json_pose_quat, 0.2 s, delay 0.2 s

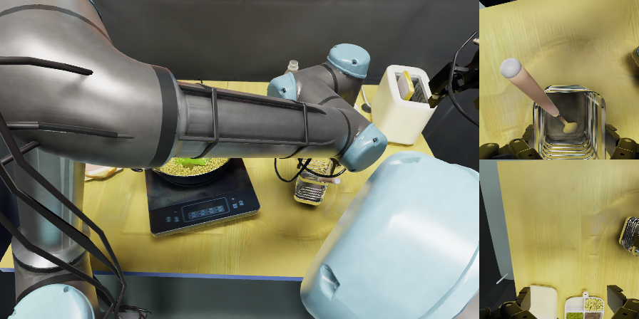R 399 -398 339, 26 0 -97, 0 100 0, 88. L 406 -162 123, 0 1 -100, 22 98 1, 77. Camera -110 28 723, 67 1 -74, 2 -100 1
{"right": {"position": [0.399, -0.398, 0.339], "rotation": [0.132, -0.001, 0.991, 0.001], "gripper": 0.088}, "left": {"position": [0.406, -0.162, 0.123], "rotation": [0.002, -0.111, -0.994, -0.004], "gripper": 0.077}}

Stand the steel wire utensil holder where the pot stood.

{"left": {"position": [0.401, -0.164, 0.124], "rotation": [0.001, -0.113, -0.994, -0.003], "gripper": 0.036}}
